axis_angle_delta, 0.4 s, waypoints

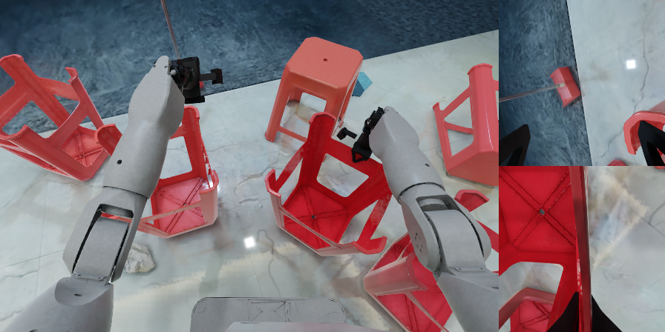R 660 -350 345, -10 7 -99, 80 -58 -13, 5. L 812 238 587, 66 -11 -74, -75 -9 -65, 89. Base. Camera 161 60 1169, 50 0 -87, 0 -100 0

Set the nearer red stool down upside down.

right position: -0.1 0.5 -0.7; rotation: 0.98 0.00 0.22 0.4; gripper: 0.0
left position: 0.0 0.0 0.0; rotation: -0.81 0.33 0.48 0.1; gripper: 9.0
base: 0.0 0.0 0.0
